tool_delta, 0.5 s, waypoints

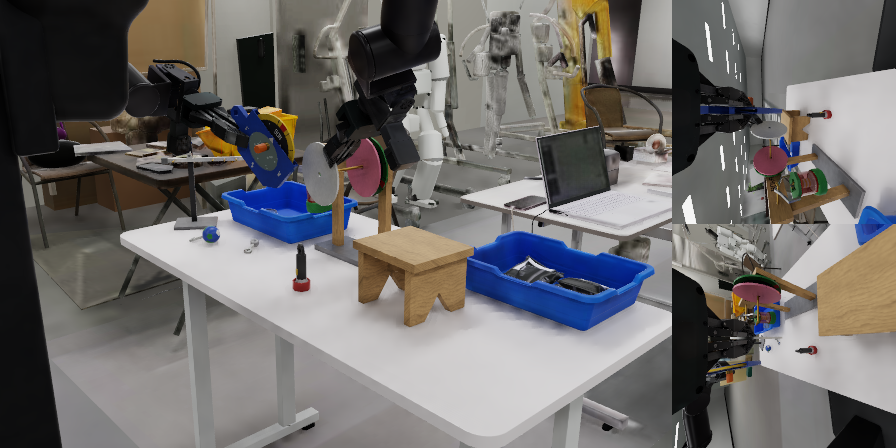R -9 264 1277, -41 65 64, -82 3 -57, 5. L -183 237 1349, 75 35 -56, 61 -4 80, 12. Camera 540, 0 30 96, 100 1 0

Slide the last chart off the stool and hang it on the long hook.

R495483505497499501495 L500500500500500500488
